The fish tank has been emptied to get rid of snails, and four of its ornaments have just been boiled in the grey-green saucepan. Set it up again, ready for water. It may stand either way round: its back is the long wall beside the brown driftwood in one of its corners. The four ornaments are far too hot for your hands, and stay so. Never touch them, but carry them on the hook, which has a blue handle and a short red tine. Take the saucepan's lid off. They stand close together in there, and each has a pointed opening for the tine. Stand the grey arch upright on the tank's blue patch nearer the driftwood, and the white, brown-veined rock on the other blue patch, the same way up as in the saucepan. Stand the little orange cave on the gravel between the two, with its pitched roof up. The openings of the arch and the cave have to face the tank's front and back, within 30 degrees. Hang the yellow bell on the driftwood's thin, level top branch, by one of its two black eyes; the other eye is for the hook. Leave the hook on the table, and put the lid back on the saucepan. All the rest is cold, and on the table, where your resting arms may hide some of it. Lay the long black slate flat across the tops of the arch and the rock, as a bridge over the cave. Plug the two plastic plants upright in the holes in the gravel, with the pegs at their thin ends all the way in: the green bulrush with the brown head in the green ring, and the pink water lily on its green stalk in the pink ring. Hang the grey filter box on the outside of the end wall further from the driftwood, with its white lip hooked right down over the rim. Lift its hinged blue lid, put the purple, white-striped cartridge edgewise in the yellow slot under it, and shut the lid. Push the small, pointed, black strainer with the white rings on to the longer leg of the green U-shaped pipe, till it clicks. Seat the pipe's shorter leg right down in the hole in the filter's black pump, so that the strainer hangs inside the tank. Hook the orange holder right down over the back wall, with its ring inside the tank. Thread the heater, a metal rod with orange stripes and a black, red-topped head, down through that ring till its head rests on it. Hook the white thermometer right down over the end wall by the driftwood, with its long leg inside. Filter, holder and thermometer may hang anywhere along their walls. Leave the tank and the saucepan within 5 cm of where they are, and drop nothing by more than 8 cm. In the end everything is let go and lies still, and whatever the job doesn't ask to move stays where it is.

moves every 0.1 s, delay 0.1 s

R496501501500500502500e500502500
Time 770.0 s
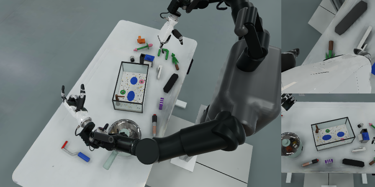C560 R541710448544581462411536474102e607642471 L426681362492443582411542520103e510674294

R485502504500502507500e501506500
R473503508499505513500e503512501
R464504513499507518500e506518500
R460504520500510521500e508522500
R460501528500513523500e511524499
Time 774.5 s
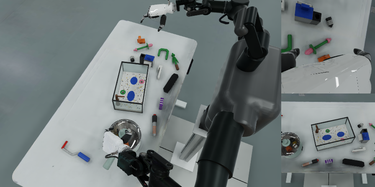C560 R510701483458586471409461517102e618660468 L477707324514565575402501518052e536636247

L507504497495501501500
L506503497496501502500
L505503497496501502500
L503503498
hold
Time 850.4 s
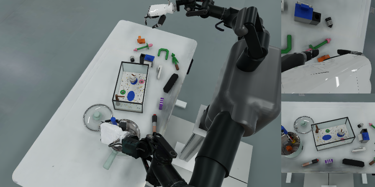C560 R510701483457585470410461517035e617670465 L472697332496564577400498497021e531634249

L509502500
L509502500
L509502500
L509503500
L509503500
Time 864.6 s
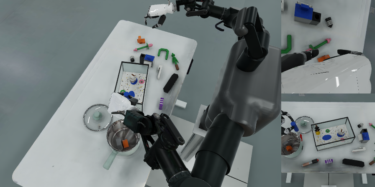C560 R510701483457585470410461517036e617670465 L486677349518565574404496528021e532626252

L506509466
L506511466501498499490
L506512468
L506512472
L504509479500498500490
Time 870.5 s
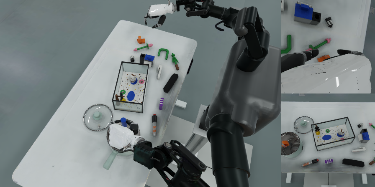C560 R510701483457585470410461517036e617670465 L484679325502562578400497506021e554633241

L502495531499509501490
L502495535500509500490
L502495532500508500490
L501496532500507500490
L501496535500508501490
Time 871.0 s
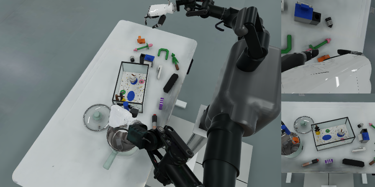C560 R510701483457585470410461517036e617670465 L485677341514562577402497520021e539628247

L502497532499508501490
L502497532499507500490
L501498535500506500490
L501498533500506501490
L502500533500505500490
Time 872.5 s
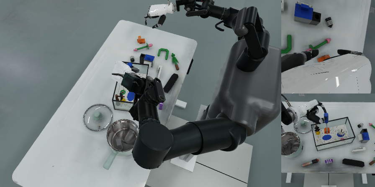C560 R510701483457585470410461517036e617670465 L487677390529562573408496540021e508624286

L501509531
L501513523500499500490
L500515517500497500490
L500516513
L500511507
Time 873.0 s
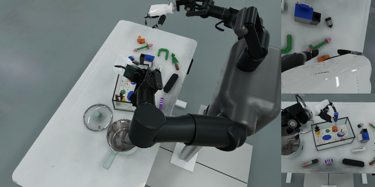C560 R510701483457585470410461517036e617670465 L487682403527562574407496538021e505627298

L500510502e500500507
L500510500e500501505
L500509500
L500509500
L499509500
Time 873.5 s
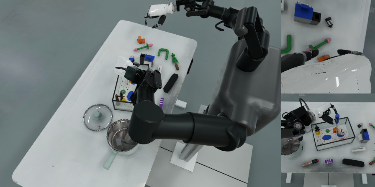C560 R510701483457585470410461517036e617670465 L487687404527562574407496538021e504629302

L499509500
L500508499
L500506499
L500504500
hold
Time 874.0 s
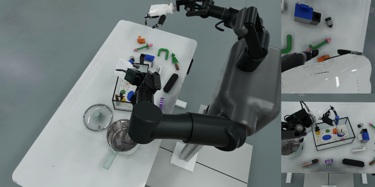C560 R510701483457585470410461517036e617670465 L487690404527562574407496538021e504631302

hold
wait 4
L501511499
L502520499
L503517498
L502514499
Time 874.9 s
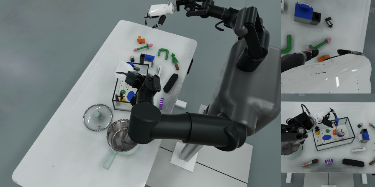C560 R510701483457585470410461517036e617670465 L487695404527562574407496537021e503633303

L501514500
L501514500
L501511500
L500509500
L500506500e499511498
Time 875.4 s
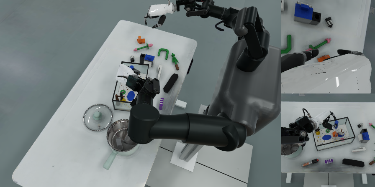C560 R510701483457585470410461517036e617670465 L487701403527562574407496538021e503637304

L500505500e499512497
L500507499
L500506499
L501505500
L500506500
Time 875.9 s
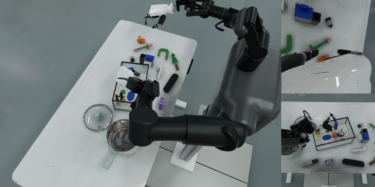C560 R510701483457585470410461517036e617670465 L487704403527562574407496537021e502641304

L500506500
L500503500
Le500506498
Le500505498
hold
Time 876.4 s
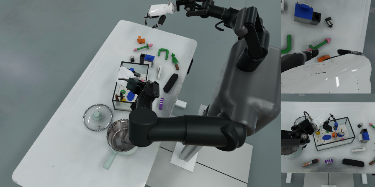C560 R510701483457585470410461517036e617670465 L488706403527562573407496538021e502643304

L506499499
L511499498
L514500497
L514500497
L514499497
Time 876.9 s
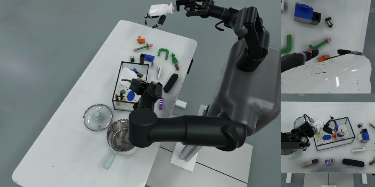C560 R510701483457585470410461517036e617670465 L492706402527562574407496537021e502642303

L514498497
L508489498e500500494
L503480500e500496492
L500472501
L500469500
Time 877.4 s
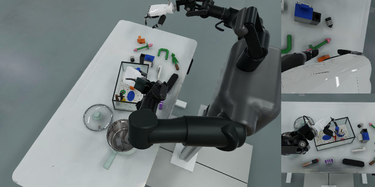C560 R510701483457585470410461517036e617670465 L496701401527562573407497537021e502641301

L499479501
L499492501
hold
hold
L497493487500499501490
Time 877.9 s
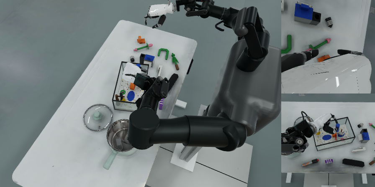C560 R510701483457585470410461517037e617670465 L496694401527562573407496537021e503636299

L494486474501498501490
L491484471502498500490
L491486470503498500490
L492487467503497500490
L492489464503496500490
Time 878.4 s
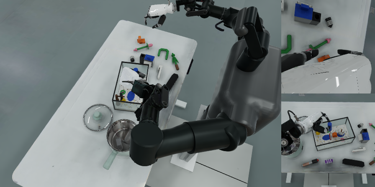C560 R510701483457585470410461517037e617670465 L493688389525560576406495535021e505633287

L494493477
L494495477501498500490
L496493470501498500490
L493492463501496500490
L495495477
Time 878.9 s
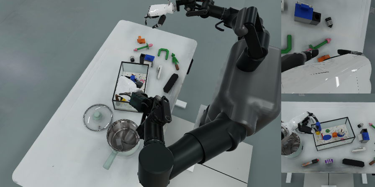C560 R510701483457585470410461517037e617670465 L490684375522557579405494531021e511631272

L495497476501497500490
L496496469501497500490
L493495462500496499490
L495497476
L495498476500497500490
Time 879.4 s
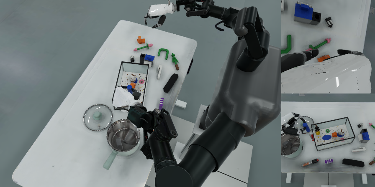C560 R510701483457585470410461517037e617670465 L487682361519556580404495527021e522630259

L497498469500497500490
L495498462499495500490
L497499476499496500490
L497500476499496500490
L498502469498496500490
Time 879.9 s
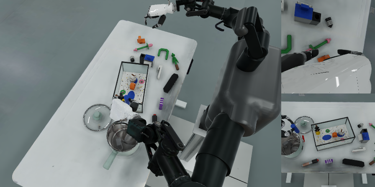C560 R510701483457585470410461517037e617670465 L486680348515557581402495521021e533629250

L496503461498495500490
L498502476499497500490
L497504476498496500490
L499507473497496500490
L498508472497495500490
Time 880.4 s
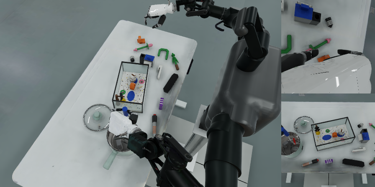C560 R510701483457585470410461517037e617670465 L484682334510559580401495516021e543628245

L498506477497496500490
L499504484
L499506488
L499509490499498500490
L500509491
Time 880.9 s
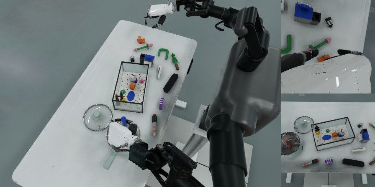C560 R510701483457585470410461517037e617670465 L484685326507561579401496512021e550628243

L500507494
L500507494
L499507493498499500490
L499506493
L499505495
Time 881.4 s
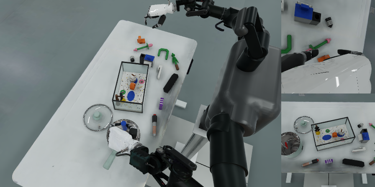C560 R510701483457585470410461517037e617670465 L484688323506562578401496510021e550628243

L500503497
L500502498
hold
hold
L500508499500496501490
L499514499500493501490
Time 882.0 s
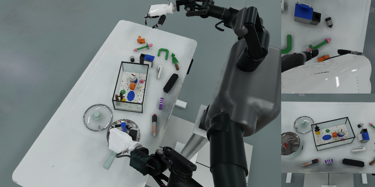C560 R510701483457585470410461517037e617670465 L483689322504562578400495509021e549628243

L503521501500492500490
L502524501500491500490
L504526502500494499490
L504525503500496499490
L503523502500497499490
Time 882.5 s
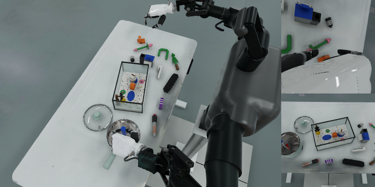C560 R510701483457585470410461517037e617670465 L483699321491562578400493494021e542628245

L502520501500498499490
L498514500
L496510499499499499490
L492505498
L489502498
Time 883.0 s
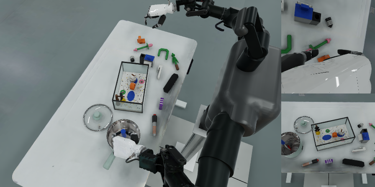C560 R510701483457585470410461517037e617670465 L482706321489562578401494490021e535630248

L488500498
L490499499
L492499499
L492498500
L492499500
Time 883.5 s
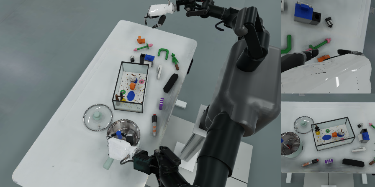C560 R510701483457585470410461517037e617670465 L477707320489562577401495490021e533631249

L492499500
L494499500
L497499501
hold
hold
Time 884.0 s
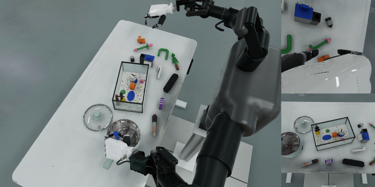C560 R510701483457585470410461517037e617670465 L474706320489562577401495490021e533631249

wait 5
L500496500
L500492500
L501489500
L501488500
L500482500
L500476500
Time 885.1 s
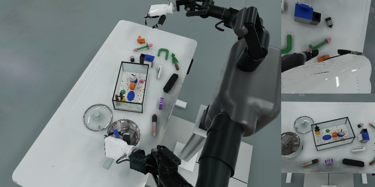C560 R510701483457585470410461517037e617670465 L475702320489562577401495490021e537630248

L499466500
L499460499
L499454499
L499452499
L501463513500501502490
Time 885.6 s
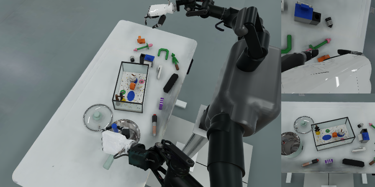C560 R510701483457585470410461517037e617670465 L475684320490563577401496491021e547628244

L503477526500503502490
L505489525500504500490
L505492526500506500490
L506492532500507500490
L506493532500507500490
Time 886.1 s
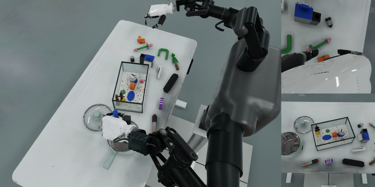C560 R510701483457585470410461517037e617670465 L477675331494563578400495496021e543629245

L506494532500508501490
L505495534500508500490
L505495532500507500490
L505496532500507500490
L505497535500507500490
